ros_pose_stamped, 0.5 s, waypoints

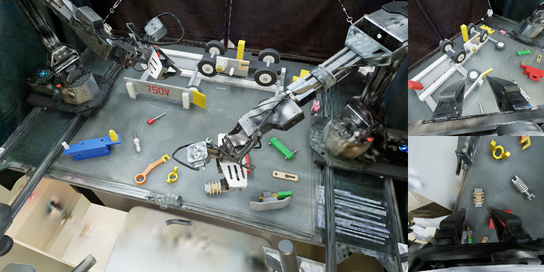R -247 -127 73, -11 22 -97, 93 36 -3, 49. L 49 96 181, 57 -59 -57, -72 -70 0, 46. Camera -563 -161 708, 57 15 -81, 25 -97 -1
right_pose: {position: {x: -0.2465, y: -0.1268, z: 0.0732}, orientation: {x: -0.561, y: -0.819, z: -0.057, w: 0.109}}
right_gripper: {position: 0.0488}
left_pose: {position: {x: 0.0493, y: 0.0955, z: 0.1810}, orientation: {x: 0.816, y: -0.343, z: 0.427, w: 0.182}}
left_gripper: {position: 0.0458}

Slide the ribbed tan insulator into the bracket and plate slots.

right_pose: {position: {x: -0.2439, y: -0.1192, z: 0.0669}, orientation: {x: -0.558, y: -0.819, z: -0.072, w: 0.111}}
right_gripper: {position: 0.0483}
left_pose: {position: {x: 0.0494, y: 0.0958, z: 0.1809}, orientation: {x: 0.816, y: -0.343, z: 0.428, w: 0.182}}
left_gripper: {position: 0.0451}
